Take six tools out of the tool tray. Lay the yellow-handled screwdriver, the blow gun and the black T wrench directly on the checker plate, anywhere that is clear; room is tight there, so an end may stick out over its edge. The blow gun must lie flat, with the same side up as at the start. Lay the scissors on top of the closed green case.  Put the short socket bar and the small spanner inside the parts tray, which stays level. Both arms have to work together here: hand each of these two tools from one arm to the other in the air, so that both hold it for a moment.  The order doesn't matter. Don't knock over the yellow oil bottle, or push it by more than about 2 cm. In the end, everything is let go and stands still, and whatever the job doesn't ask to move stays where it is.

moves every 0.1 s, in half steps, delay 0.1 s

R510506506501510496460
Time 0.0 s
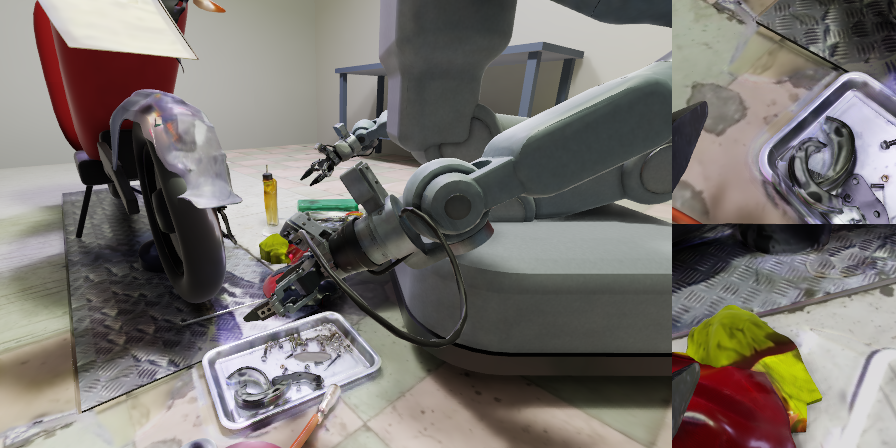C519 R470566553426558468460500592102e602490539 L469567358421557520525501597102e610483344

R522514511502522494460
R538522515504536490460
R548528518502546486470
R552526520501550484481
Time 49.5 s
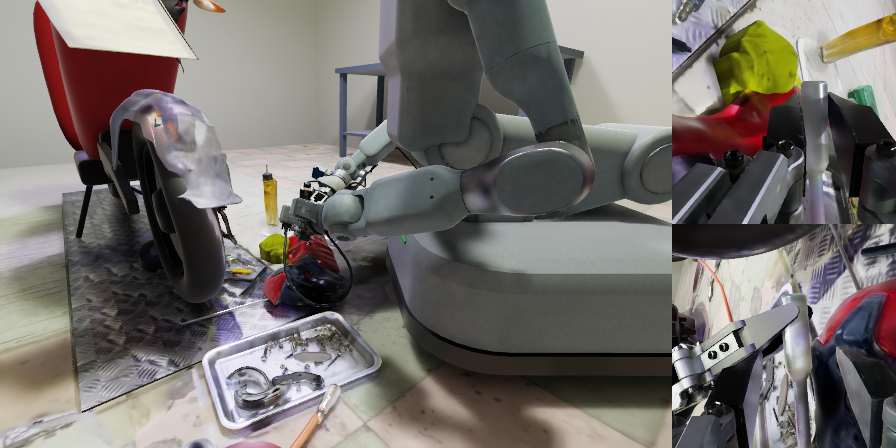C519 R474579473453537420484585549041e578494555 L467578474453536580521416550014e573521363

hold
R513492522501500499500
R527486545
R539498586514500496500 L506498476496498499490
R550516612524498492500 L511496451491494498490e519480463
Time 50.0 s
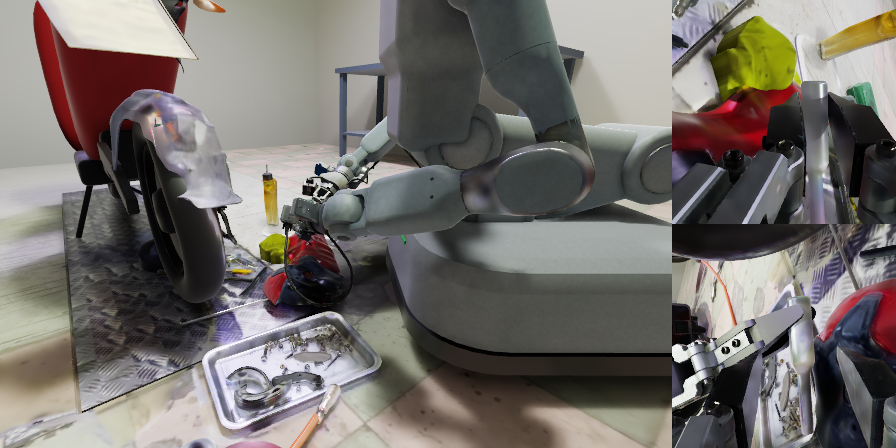C519 R477577479453538420484585550041e579489558 L469578474454537581521416550014e574520362

R554524626528496490500 L515508417481488494490e537470455
R553528627529496491500 L517518400474484490490
R553532627529498491500e507430528 L518522390471480488490
R554534629531498490500e507436522 L515522387470478489490
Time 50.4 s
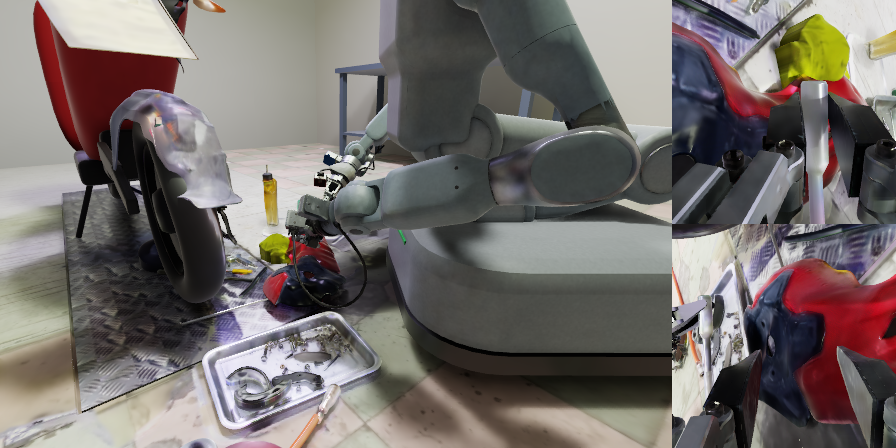C519 R486580503457555428487575565041e580473567 L472582457450552569511424564014e581515356

R554534631532498491500 L516524386470478489490
R552534632532498494500 L518526387468480488490
R554534631531498493500 L519528386467480486490
R555534634532498491500 L516528386468480488490
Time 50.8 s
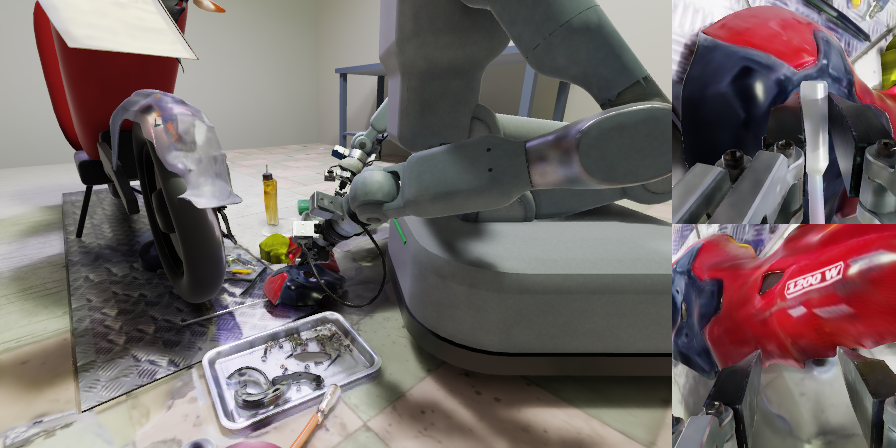C519 R497587531461572442489558580041e581461571 L477590430447573544491444582014e591508353

R552534634534496495500 L518530387469478486490
R553532633532496497500e513478498 L518532387468478485490
R555532634531498495500e518486495 L521532390469478486490e510494501
R552532634532500497500 L523536390468478488490e506496500
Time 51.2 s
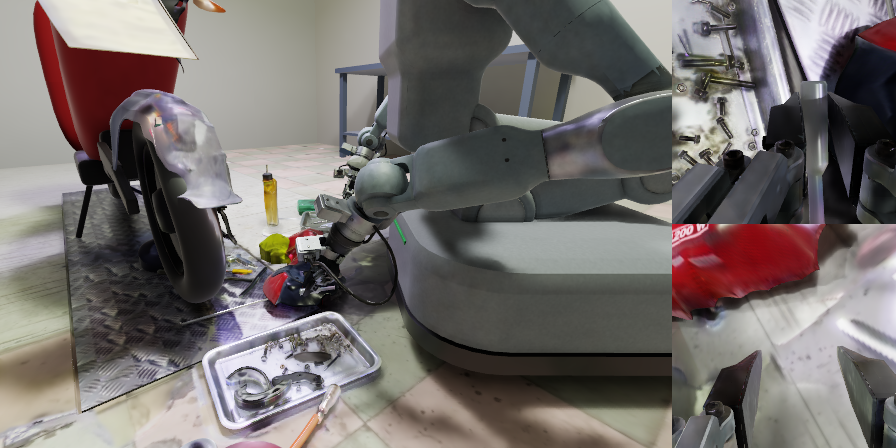C519 R506593556465584459487539591041e582455572 L482598407452586517472466590014e595506355

R552532634533500500500 L531544393468480488490
R554532631533500500500 L537552399469480486490
R557534634531500498500 L542556417472482489490
R556534630530500500500 L541556430475484492490
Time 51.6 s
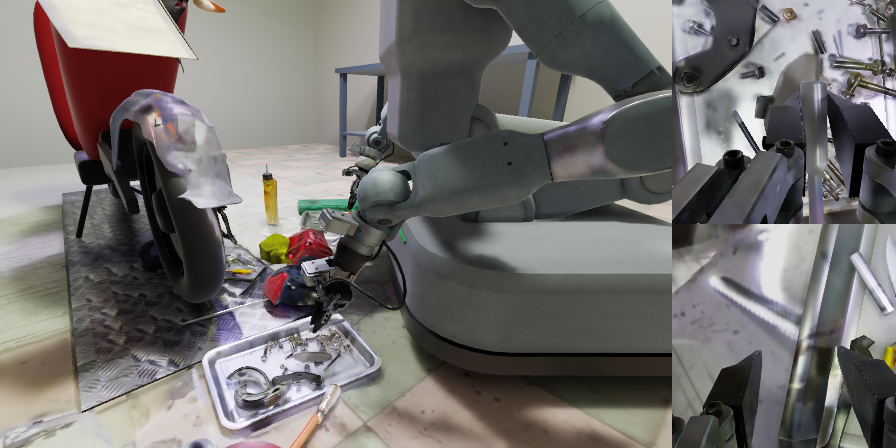C519 R515598582464591478485518597041e584455571 L488607387458590491458490590014e596506357

R548536618528500501500 L535556451483488493490
R541536598524500500500 L528556463487490494490
R521540561514500499500 L509544478494494498490
R505542534508502500500e498550487 L499534489e481510494
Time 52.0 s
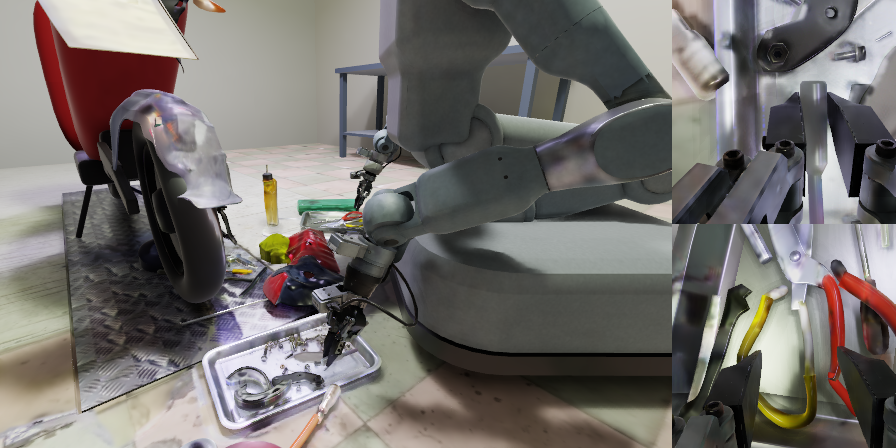C519 R521604599463592491484503599041e584459571 L494616380463591481453499588014e596508360

R501526514e501534490 L494518492e485506490
R505510507 L495506493
R506504508 L496500496
R507502507 L496498496
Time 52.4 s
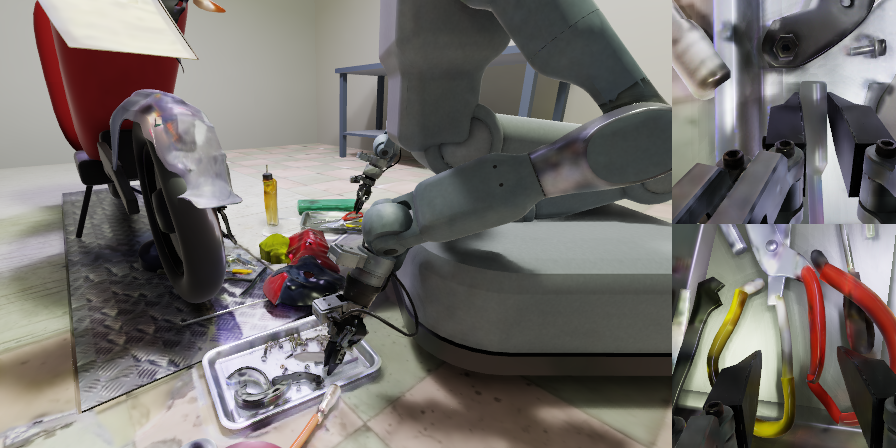C519 R521608602462592493485501599041e584464569 L494620379463591480452500588014e594509359

R509502505 L496498496
R506502502 L497500497
R503502503
hold
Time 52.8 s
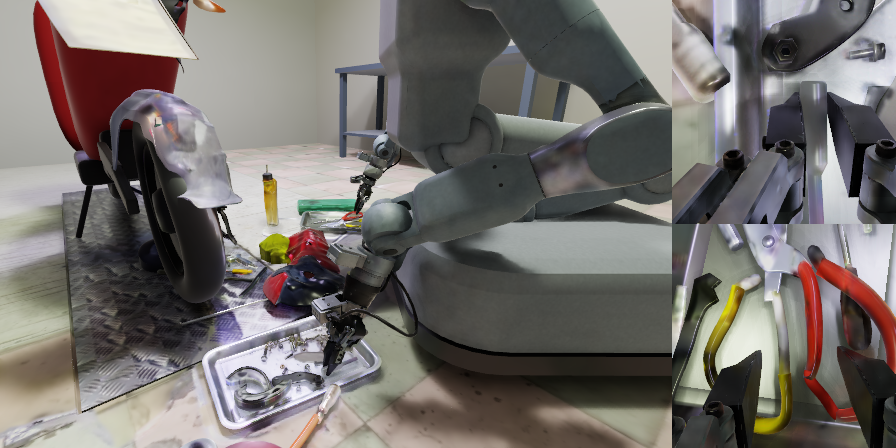C519 R521609602463593494485501599041e584464569 L494620379463591480452500588014e594509359

hold
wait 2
R497510497 L501500499499500499514
R493522496504500501500 L501500499499500499510
R487532497506502502500 L509480505500500500508
